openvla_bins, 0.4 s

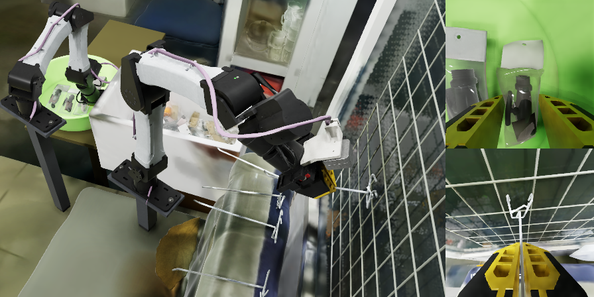R 188 68 722, 78 55 31, -26 72 -64, 3. L -514 -186 1719, 7 33 94, 99 8 -10, 49. Camera 1300, 12 -64 -76

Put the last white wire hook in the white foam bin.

128 129 128 129 128 128 0 128 128 128 128 128 128 134
